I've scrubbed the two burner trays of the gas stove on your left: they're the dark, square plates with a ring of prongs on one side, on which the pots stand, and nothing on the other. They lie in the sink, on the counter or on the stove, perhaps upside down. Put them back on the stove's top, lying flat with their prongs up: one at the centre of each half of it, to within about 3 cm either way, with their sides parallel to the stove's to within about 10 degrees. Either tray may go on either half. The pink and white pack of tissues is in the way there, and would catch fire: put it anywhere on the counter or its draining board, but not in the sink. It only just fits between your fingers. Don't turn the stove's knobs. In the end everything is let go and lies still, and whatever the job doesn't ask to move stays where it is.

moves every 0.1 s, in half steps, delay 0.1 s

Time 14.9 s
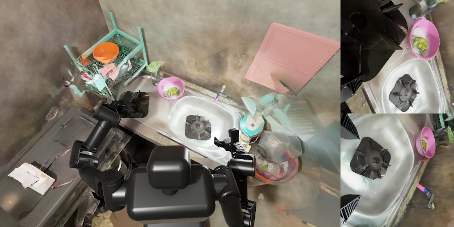C562 R574796370475560576595502530094e578780250 L445786408550579537561499421056e387751314

L501494503
hold
hold
hold
L498500499e498498499
L492504497501500503490e491492495
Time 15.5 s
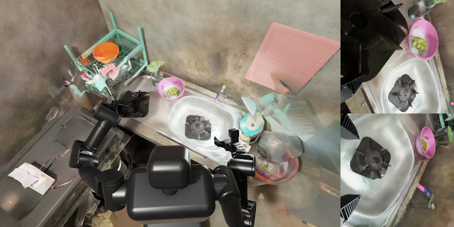C562 R574796370475560576595502530094e578780250 L445785408550578537561499421056e386751314

L479508496503500507490e480482487
L469512493502500508490e469472481
L461516487504498509490e462464474
L450518486504496509490e456458465
L440518479502492508490e454452460
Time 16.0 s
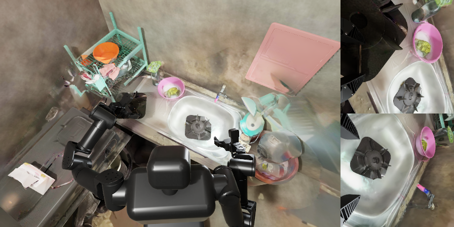C562 R574796370475560576595502530094e578780250 L439787406546580540562504421056e380745309

L432518477501488506490e452446452
L421516472502484504490e453440443
L411514469501476503490e456438438
L402512465499470502490e462436432
L396506464501464498490e468438426
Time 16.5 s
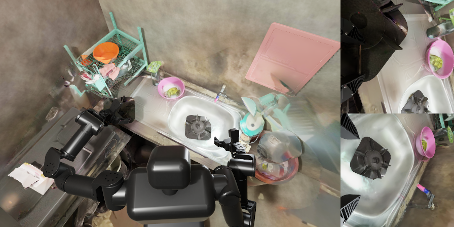C562 R574796370475560576595502530094e578780250 L420790400537580547573507432056e369730296

L385500462500456496490e474438420
L377500455499452497490e481440420
L372496452499448497490e488446420
L372492449500446496490e495450421
L376492446500446496490e500456427
